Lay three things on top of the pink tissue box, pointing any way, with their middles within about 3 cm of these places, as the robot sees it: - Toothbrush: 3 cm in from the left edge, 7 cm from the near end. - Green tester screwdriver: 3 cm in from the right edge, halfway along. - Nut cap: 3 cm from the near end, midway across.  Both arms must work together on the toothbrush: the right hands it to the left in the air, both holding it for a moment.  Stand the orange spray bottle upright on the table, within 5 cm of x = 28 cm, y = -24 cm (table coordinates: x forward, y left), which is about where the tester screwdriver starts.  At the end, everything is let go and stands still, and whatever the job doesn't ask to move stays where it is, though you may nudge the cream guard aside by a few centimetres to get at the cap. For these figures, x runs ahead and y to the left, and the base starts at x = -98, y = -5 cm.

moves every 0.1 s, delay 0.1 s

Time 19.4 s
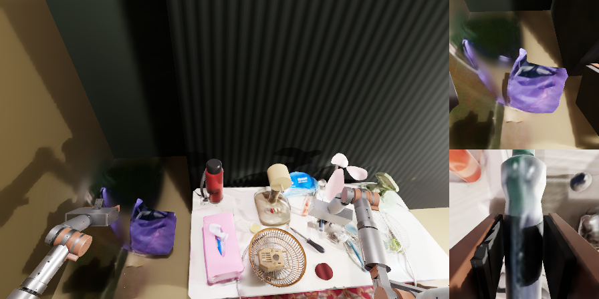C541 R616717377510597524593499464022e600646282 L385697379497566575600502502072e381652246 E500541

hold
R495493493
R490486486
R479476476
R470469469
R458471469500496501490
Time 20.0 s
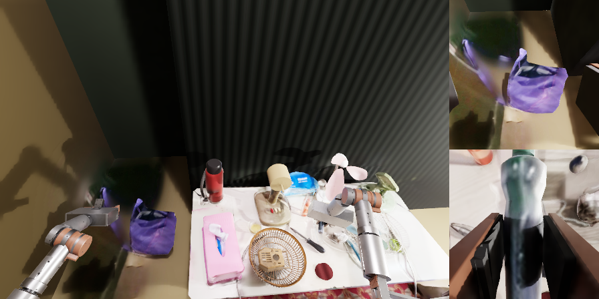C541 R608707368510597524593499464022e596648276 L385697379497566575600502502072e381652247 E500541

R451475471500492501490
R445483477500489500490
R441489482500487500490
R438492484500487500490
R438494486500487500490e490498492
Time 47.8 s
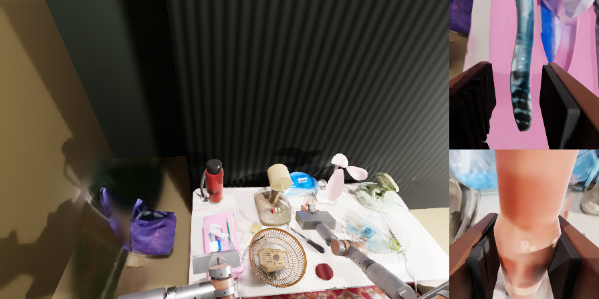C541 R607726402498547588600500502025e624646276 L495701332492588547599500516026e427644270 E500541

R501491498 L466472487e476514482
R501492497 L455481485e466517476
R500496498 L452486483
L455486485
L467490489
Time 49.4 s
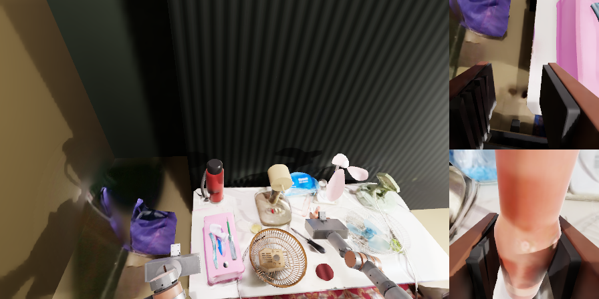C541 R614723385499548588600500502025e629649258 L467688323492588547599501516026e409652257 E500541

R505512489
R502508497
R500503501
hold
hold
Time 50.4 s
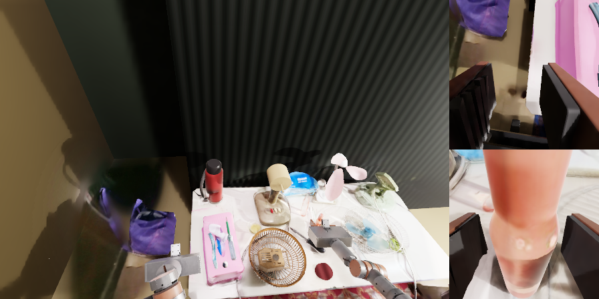C541 R616727383499549587600500502049e632649254 L467688323492588547599501516026e409652257 E500541

R500495491
R500490482
R502482466
R501474455
R502469453
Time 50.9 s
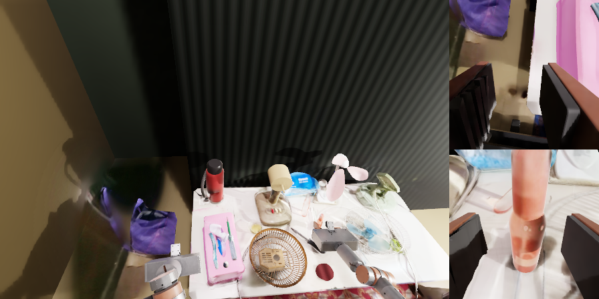C541 R616718372498548588600500502049e631649240 L467688323492588547599501516026e409652257 E500541

R502465456
R502472467
R502482477
R501491489
R501498497
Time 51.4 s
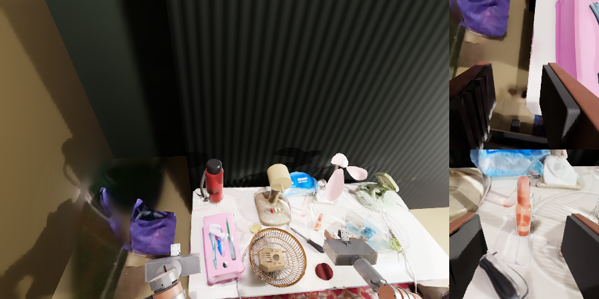C541 R616705357498548588600500502049e627647220 L467688323492588547599501516026e409652257 E500541

hold
hold
hold
hold
hold
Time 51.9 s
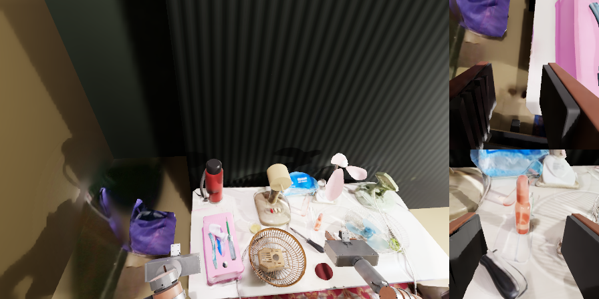C541 R617705357498548587600500502049e626647219 L467688323492588547599501516026e409652257 E500541

hold
hold
hold
hold
hold
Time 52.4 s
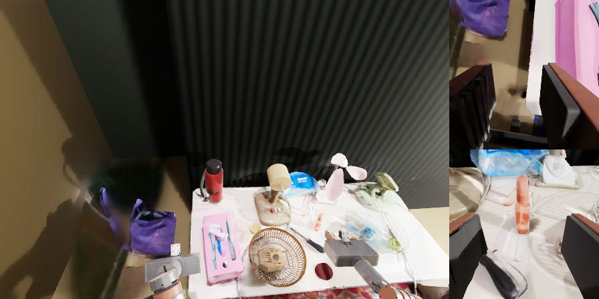C541 R617705357498548587600500502049e626647219 L467688323492588547599501516026e409652257 E500541

hold
hold
hold
hold
hold
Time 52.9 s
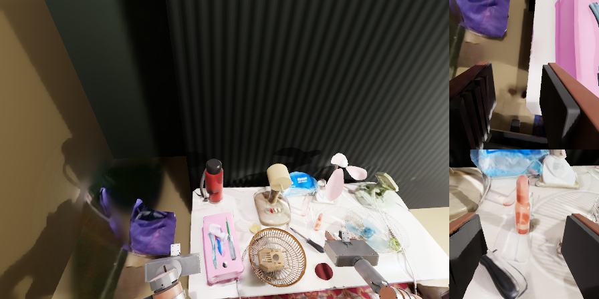C541 R617705357498548587600500502049e626647219 L467688323492588547599501516026e409652257 E500541

done
